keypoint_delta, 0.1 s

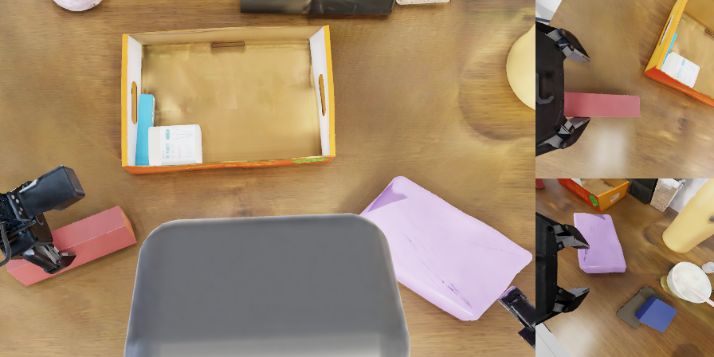R 354 953 14, -8 91 40, 65 35 -68, 77. L -326 1041 149, 25 96 11, 44 -1 -90, 100. Camera 1082, 0 98 21, 100 0 0

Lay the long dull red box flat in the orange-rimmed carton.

R500500500503502497497498503 L497498512499501502499498502
